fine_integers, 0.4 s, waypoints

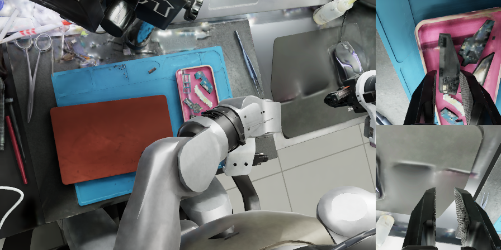R 123 -366 90, 0 -1 -100, -8 100 -1, 17. L 148 -147 17, 0 1 -100, 31 95 1, 22. Camera 210 140 702, -6 -33 -94, -34 -88 33
12319,-36624,9004,1220,-31378,138,1677,14755,-14673,1731,-4889,-30996,-90,2185

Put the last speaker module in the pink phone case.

12294,-36574,8979,1194,-31380,137,1584,14773,-14652,1378,-4961,-30981,-133,0
